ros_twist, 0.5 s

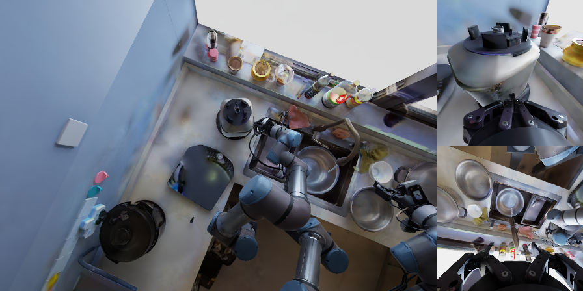R 381 -278 514, 48 2 -88, 0 100 2, 88. L 658 220 117, 36 59 -72, 86 -52 0, 0. Camera 349 385 1358, 12 2 -99, 13 -99 -1

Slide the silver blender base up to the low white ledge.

right_twist: {linear: {x: 0.000, y: 0.000, z: 0.000}, angular: {x: 0.00, y: 0.00, z: 0.00}}
right_gripper: {position: 0.088}
left_twist: {linear: {x: 0.009, y: -0.011, z: -0.017}, angular: {x: 0.00, y: 0.00, z: 0.00}}
left_gripper: {position: 0.000}
